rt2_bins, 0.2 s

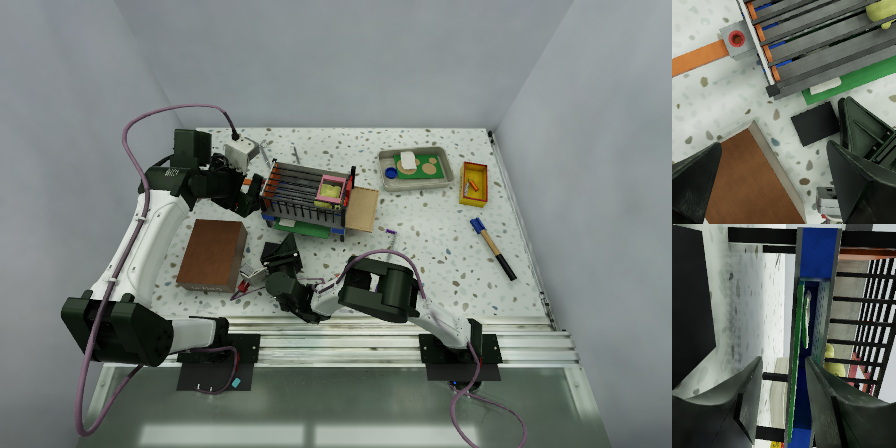R 281 139 61, 95 28 -13, 12 4 99, 35. L 322 240 214, 54 -34 -77, -54 -84 0, 84. Camera -113 11 860, 49 0 -87, 0 -100 0

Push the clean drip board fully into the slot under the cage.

0 128 128 128 128 128 128 151 128 128 128 128 128 128 5
